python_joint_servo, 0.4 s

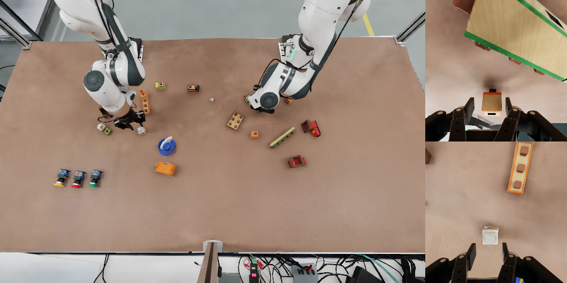R joints 67 13 -44 -143 21 153 162, 442 -364 74, 1 0 -100, -40 92 -1, 46. L joints -32 23 -7 -137 -12 117 -11, 196 303 27, -67 20 -72, -28 -96 0, 54. Camera 826 28 928, -33 -2 -94, 0 100 -2
right.servo_j([1.163, 0.232, -0.767, -2.497, 0.367, 2.671, 2.835])
right.gripper.move(0.046)
left.servo_j([-0.560, 0.397, -0.114, -2.391, -0.215, 2.044, -0.200])
left.gripper.move(0.054)

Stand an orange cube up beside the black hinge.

left.servo_j([-0.565, 0.437, -0.123, -2.396, -0.218, 2.081, -0.185])
left.gripper.move(0.053)
